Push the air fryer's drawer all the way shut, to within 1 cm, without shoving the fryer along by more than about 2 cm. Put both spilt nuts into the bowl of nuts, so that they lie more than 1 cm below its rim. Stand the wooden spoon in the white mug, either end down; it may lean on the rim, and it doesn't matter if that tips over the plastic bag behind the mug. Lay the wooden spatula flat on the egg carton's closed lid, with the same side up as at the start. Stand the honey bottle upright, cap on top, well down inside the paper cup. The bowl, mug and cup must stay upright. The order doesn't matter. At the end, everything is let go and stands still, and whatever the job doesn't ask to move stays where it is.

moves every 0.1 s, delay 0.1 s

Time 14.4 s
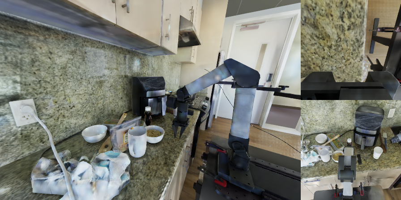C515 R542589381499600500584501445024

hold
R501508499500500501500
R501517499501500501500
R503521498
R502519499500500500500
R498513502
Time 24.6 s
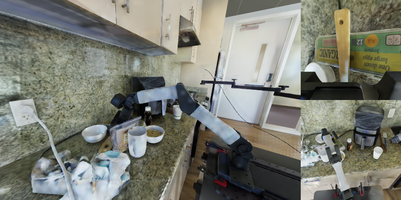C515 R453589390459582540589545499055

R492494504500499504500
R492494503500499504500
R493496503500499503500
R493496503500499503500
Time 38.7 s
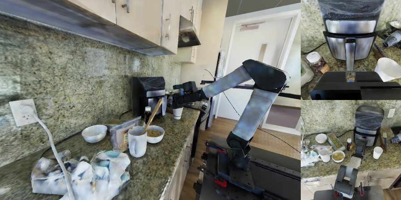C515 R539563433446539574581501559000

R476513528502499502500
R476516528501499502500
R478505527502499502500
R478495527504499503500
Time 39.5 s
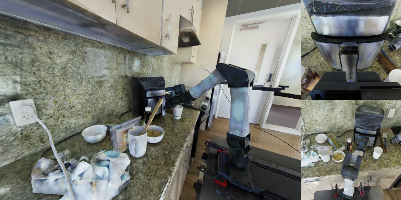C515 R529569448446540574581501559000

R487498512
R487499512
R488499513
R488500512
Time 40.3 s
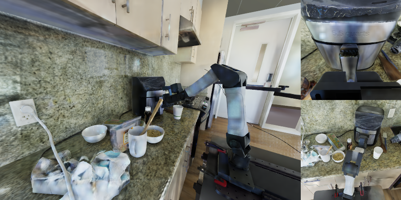C515 R525568452446540574581501559000

R493501506
R493501506
R493501506
R493501506
R501501492502498502500
R509501477502497503500
R526499481499495503514
R541492490496493502506
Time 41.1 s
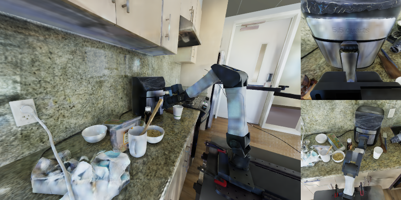C515 R527570449445541573580501560000

R543476523497493504511
R545473545498495504500
R532476557497494503518
R520486561495492501506
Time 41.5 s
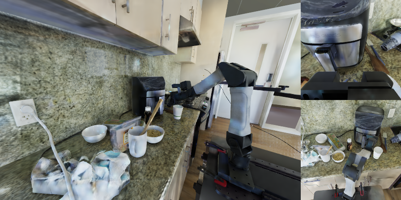C515 R543562460444539573581506558015

R513502559491492499514
R512511557488493498506
R508511557488492499514
R504509558488492499507
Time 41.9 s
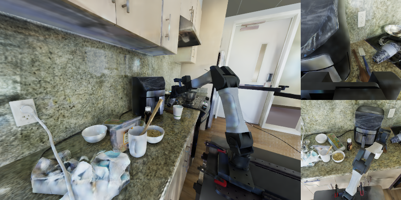C515 R549555486442539571580509560031

R504519554495488498512
R505532547500485496505
R508557520500486494505
R509573500499488494500
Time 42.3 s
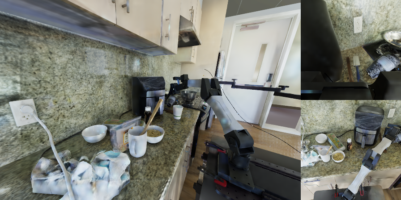C515 R550555508437536569575506566045

R502578485494489494500
R494560488497490496500
R486525503505492499500
R483519510507494500500
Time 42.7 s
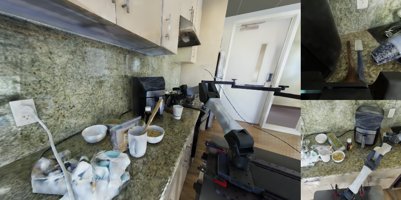C515 R553580505435547559571510570045

R487519508504495500500
R489517504502496500500
R494510501502497500500
R496502501503497500500
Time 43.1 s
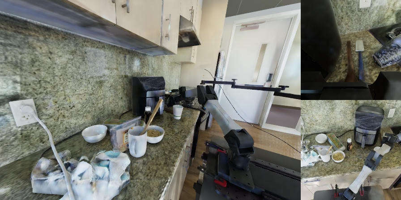C515 R550584507434546559569509572045

R497501501503497500500
R497501501503497500500
R498502501502498500500
R498502500
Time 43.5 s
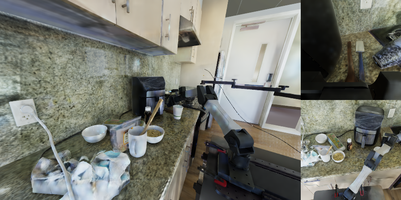C515 R550583507433545559568507573045

R499504499
R499505499
R500506498
R500506498
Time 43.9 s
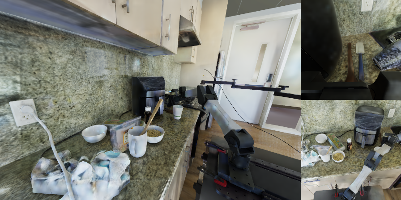C515 R550583508432544559568506573045

R500506498
R500505498
R500505498
R500505498
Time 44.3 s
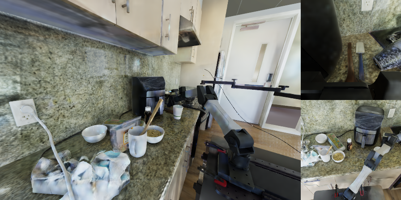C515 R550583508432544559568506573045

R500503499
hold
hold
hold
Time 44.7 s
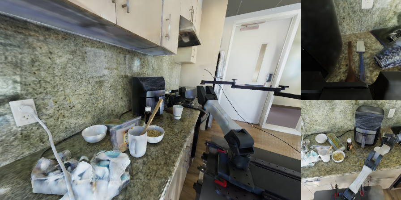C515 R550585507432545558568507573045

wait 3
R500498500
R500498500
R493502505
R486506510
R480508515501502501500
R479511515500503501500
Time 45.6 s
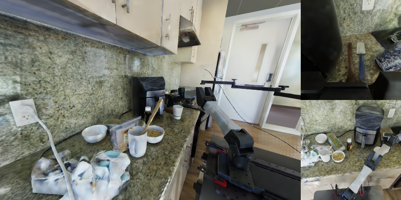C515 R548585509432543559567506574045

R486514510498503501500
R495515507498504501500
R503516502497504500500
R506514502497504500500
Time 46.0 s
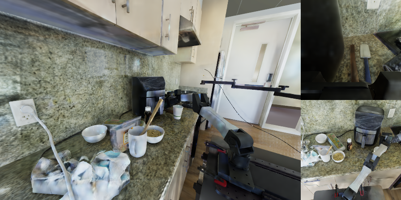C515 R539590512430542558566505575045

R507512504499503500500
R506511505500503500500
R506511505501503500500
R506513505500503500500
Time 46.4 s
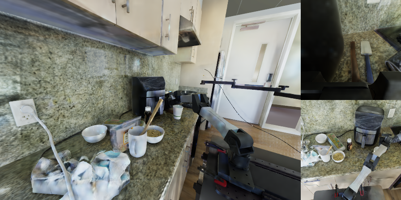C515 R539593512431543558566506574045

R506512504500503500500
R507512502498503500500
R507512502498503500500
R507512501497503499500
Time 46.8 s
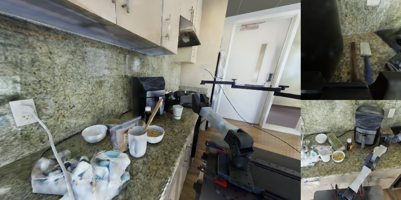C515 R539593513431541559566505575045

R507512501497503499500
R507512501497503499500
R507512501498503499500
R507512500497503500500
R506511499497502499500
R506511498497502499500
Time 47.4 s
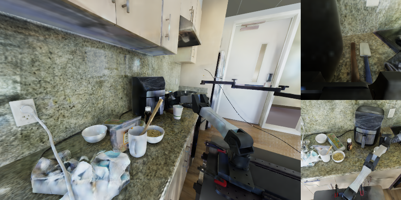C515 R539593513431540560567505574045

R505511497497501499500
R505511497497501499500
R505511496495501499500
R505511495495501498500
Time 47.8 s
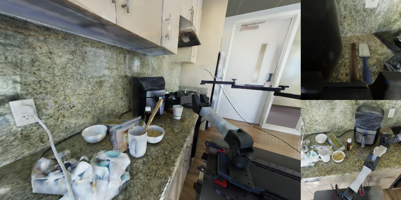C515 R539593514431538561567504574045

R504511494495501498500
R507510492494501498500
R509511490494501498500
R510511488494501497491
R512511487493501497491
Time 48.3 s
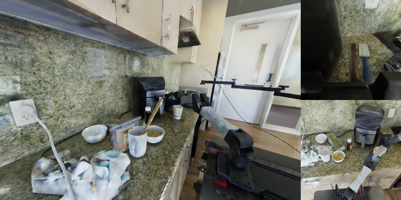C515 R540593514431538561567503574042

R512510486493500497491
R508509484493499497500
R507505485493499497493
R503501484493499498500
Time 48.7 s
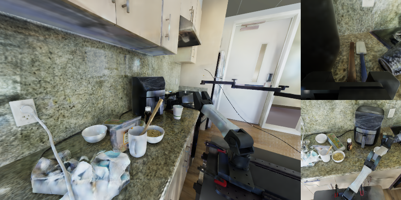C515 R544593513432540562569503573027

R502495486493499498504
R501489485492499498506
R499478488494498498518
R498468491496498499514
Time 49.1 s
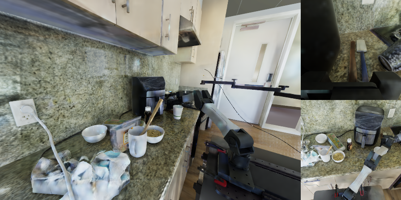C515 R545593511433543561569505572036

R498469494498498499507
R497469497
R495469500504498500500
R494470501505498501500
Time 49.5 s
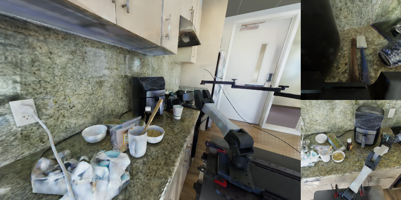C515 R546593509435548558570509571047

R493469501505497501500
R493469501506497501500
R494470502506498501500
R494471503506498501500
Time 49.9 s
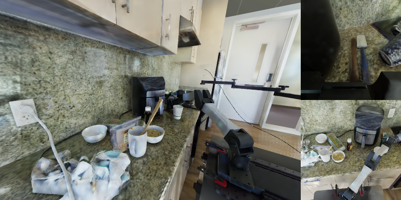C515 R547593508435549558570510571047

R493471504507498502500
R494473506508498502500
R495476507508498502500
R496483506506498501500
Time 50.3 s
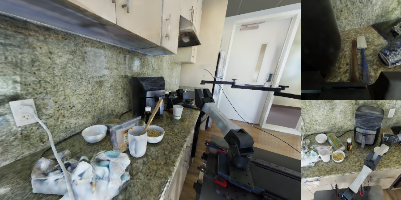C515 R547589508435549558570509571047

R496492504504498501500
R497499503
R498501502
R499502502
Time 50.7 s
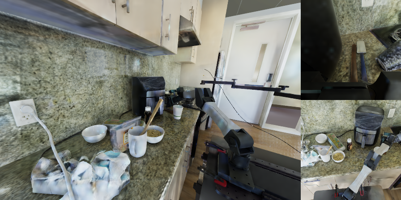C515 R546585509434546559569507572047

R499505501
R500507500
R500508500
R500509499
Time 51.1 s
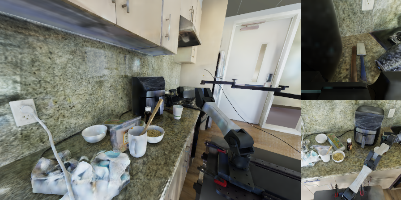C515 R546583510433544560569506572047

R500511499
R501512498
R501512498
R501511498
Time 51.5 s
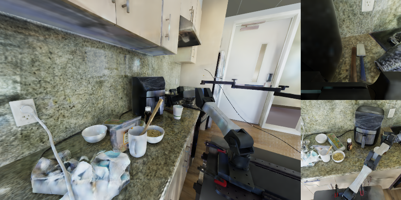C515 R546583510433544560569506573047

R500509498
R500506498
R500504499
R501503499
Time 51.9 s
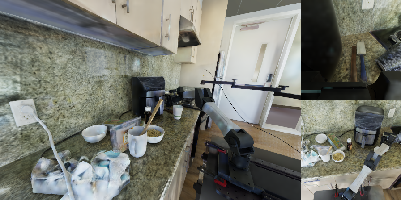C515 R546585510433545559569506572047

R501503499
R500502499
R500502499
R499504501499502500500
R497506502
R496508504499504500500
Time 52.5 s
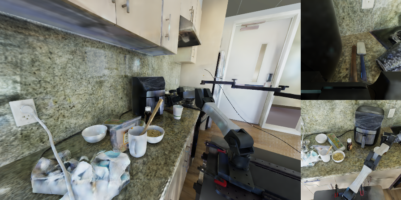C515 R546585510433545559569506572047

R494507506499505500500
R494503509500506500500
R494497511501506500500
R495495510501506501500
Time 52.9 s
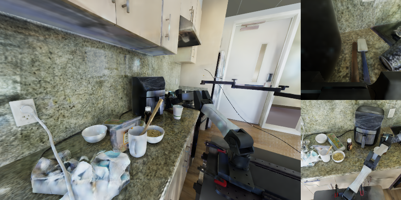C515 R544591510435547559570507571047

R497497508500506501500
R499503505499506500500
R500507504499505500500
R501509503499504500500
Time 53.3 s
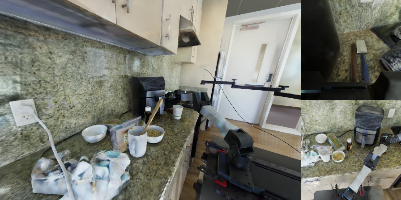C515 R542592512436546562572507569047

R501510504500503501500
R501511504501503501500
R501514503500503501500
R501514502
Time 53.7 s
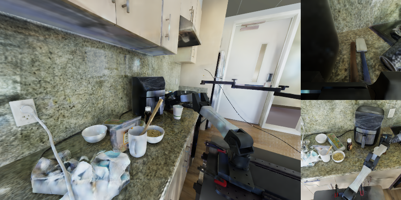C515 R542595512437547562572507569047

R500510503
R501510502
R501510501
R501510501498503500500
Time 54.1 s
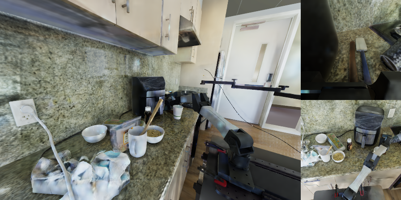C515 R542596513437545563573506569047

R501510500498503500500
R501510500498503500500
R501510500498503500500
R501510499498502499500
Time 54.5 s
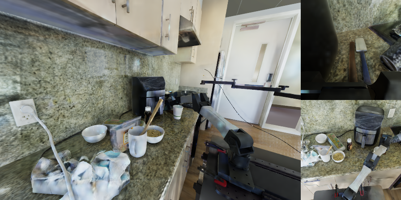C515 R542596513437545564573506568047

R501510498
R501509498
R501509497
R500509497497500500460
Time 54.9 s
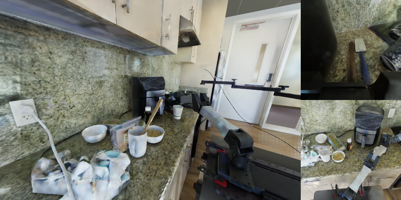C515 R542596514438544564574506567047

R500509497497500500460
R499508495497499500466
R498508494496499500477
R498508494496499500477
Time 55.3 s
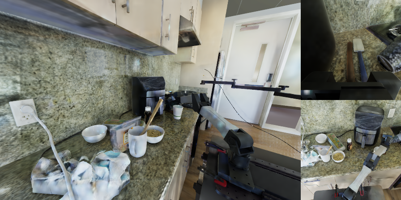C515 R543596515439544566575505566024

R498508494496499500477
R502492495498499500490
R506476495500499500490
R515453493501497500490
R523431491503496499490
R532410488506494497490
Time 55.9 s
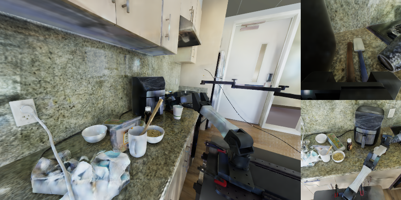C515 R543596513439546565574506566023

R543390491511492496490
R548370496518491497490
R548357498523490498490
R543350490527488499490
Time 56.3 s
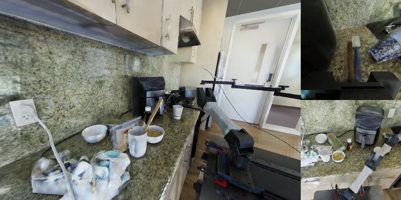C515 R556584509438552560572507569023

R538349480528487499490
R530361459525486500490
R526375443522486501490
R521397428517487501490
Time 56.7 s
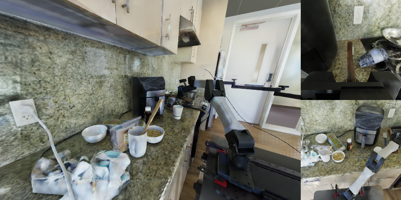C515 R569557503434545561567498574023

R517407425517487502490
R511420422517488502490
R506427420516489502490
R494436419515488502490
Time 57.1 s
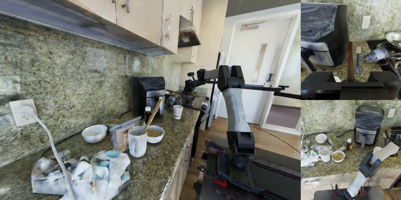C515 R575543479429543555561499579023

R484440420515487501490
R469449422513486501490
R459459425512486501490
R445468434511487501490
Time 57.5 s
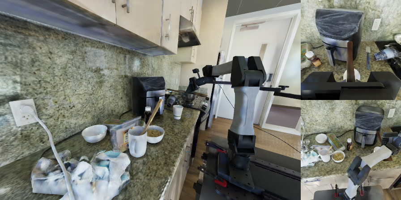C515 R571537455424542549554500584023

R441475442510489501490
R439477455510492501490
R439477465511495502490
R437478472512496503490
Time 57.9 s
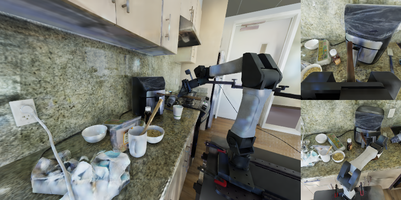C515 R549541433418546534540504592023

R436479476512496504490
R434481481512496505490
R432482485511496506490
R429489489509496505490
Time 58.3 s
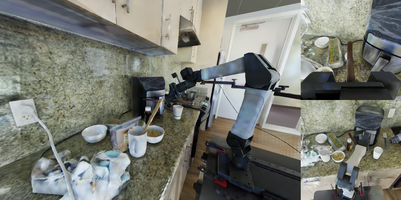C515 R526546420416549523529505596023

R427497491506496505490
R426496494505496505490
R423487499506496507490
R420480504508496510490
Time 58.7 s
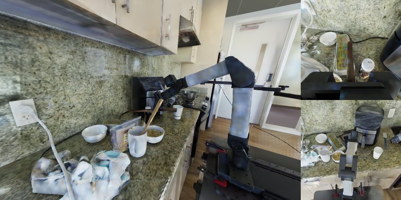C515 R504561411418557511520510598023

R418478506508496512490
R425481507508497512490
R431484507507498511490
R442482508506499511490
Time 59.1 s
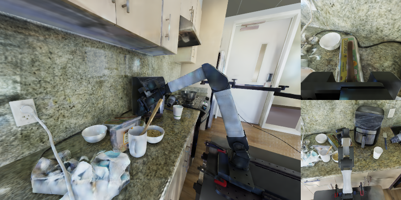C515 R481571407419558504513512598023

R449478510506499512490
R459476511507500512490
R467479511506500510490
R475481510506501509490
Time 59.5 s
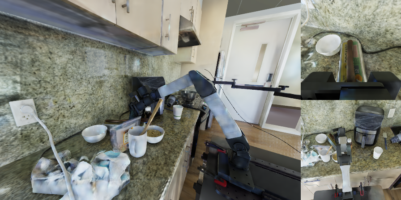C515 R468577407418557502511512599023

R479483510506501509490
R485485509505501508490
R487489508505500508490
R490494507504500506490
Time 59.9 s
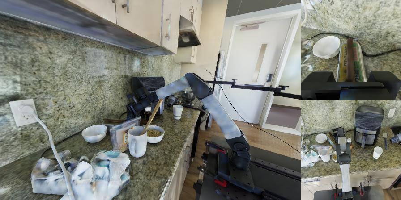C515 R464579408416555503511511599023

R492500506504500505490
R495500505503500504490
R497499504502500503490
R498499503
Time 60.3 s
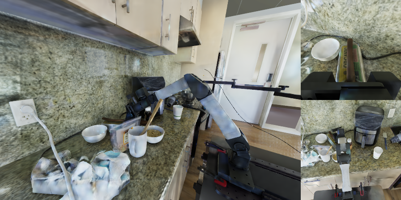C515 R462579409414551504510509599023

R499499502
R500499502
R500499502
R500499502
R500499502
R500499502501500501516
R500499502501500501516
R500499502501500501516
